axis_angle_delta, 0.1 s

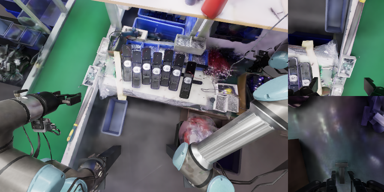R 641 -782 15, -5 -11 -99, 92 -39 0, 25. L 402 323 277, 48 -5 -88, 10 100 0, 87. Camera 264 6 767, 25 -1 -97, -2 -100 1

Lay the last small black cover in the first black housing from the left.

right position: 0.0 0.0 0.0; rotation: 0.09 0.31 -0.95 0.1; gripper: 2.2
left position: 0.0 0.0 0.0; gripper: 8.7
